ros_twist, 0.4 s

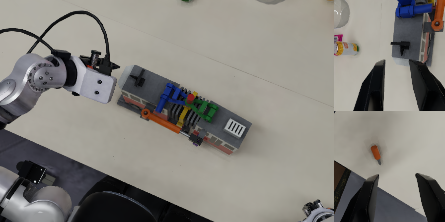R 210 -348 108, 16 -12 -98, 65 76 1, 42. L 297 160 248, 46 -48 -74, -86 -5 -50, 27. Camera 105 -42 946, 23 10 -97, 40 -92 0

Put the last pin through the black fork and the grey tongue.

right_twist: {linear: {x: -0.028, y: -0.048, z: -0.077}, angular: {x: -0.21, y: -0.20, z: 0.26}}
right_gripper: {position: 0.042}
left_twist: {linear: {x: 0.022, y: 0.201, z: 0.006}, angular: {x: 0.18, y: 0.66, z: 1.04}}
left_gripper: {position: 0.026}
